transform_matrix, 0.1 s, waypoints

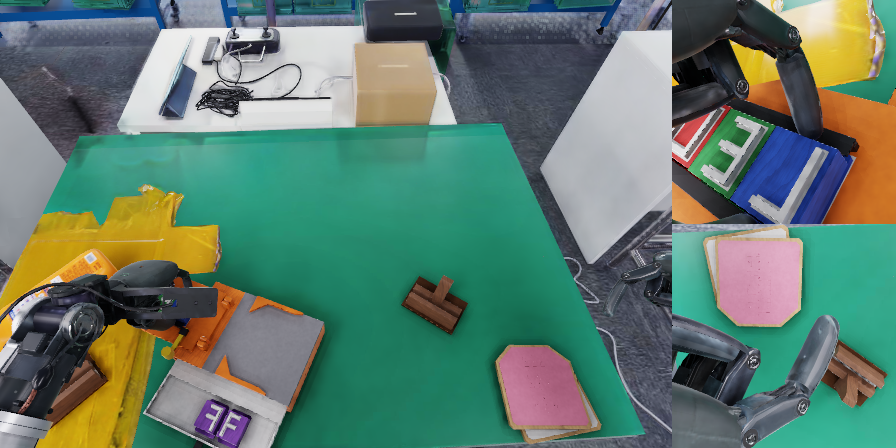R 291 -343 354, -47 53 -70, 88 31 -35, 61, tips 90 121 71, 58 148 148, 33 95 74, 11 104 76, -11 113 68. L 451 245 84, -8 -20 -98, -92 38 0, 43, tips 51 -123 97, 3 -141 151, -10 -96 73, -31 -98 75, -50 -97 68. Camera 153 -23 734, 59 -2 -81, -2 -100 1
right matrix: -0.031 0.882 -0.470 0.291 0.787 0.312 0.533 -0.343 0.617 -0.354 -0.703 0.354; gripper: 0.061; thumb: 0.090 0.121 0.071; index: 0.058 0.148 0.148; middle: 0.033 0.095 0.074; ring: 0.011 0.104 0.076; little: -0.011 0.113 0.068
left matrix: -0.376 -0.924 -0.077 0.451 -0.902 0.383 -0.197 0.245 0.211 -0.004 -0.977 0.084; gripper: 0.043; thumb: 0.051 -0.123 0.097; index: 0.003 -0.141 0.151; middle: -0.010 -0.096 0.073; ring: -0.031 -0.098 0.075; little: -0.050 -0.097 0.068

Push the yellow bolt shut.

right matrix: -0.031 0.882 -0.469 0.291 0.787 0.311 0.533 -0.343 0.616 -0.353 -0.704 0.354; thumb: 0.092 0.119 0.071; index: 0.058 0.149 0.148
left matrix: -0.380 -0.922 -0.073 0.446 -0.901 0.386 -0.199 0.246 0.211 -0.009 -0.977 0.110; gripper: 0.048
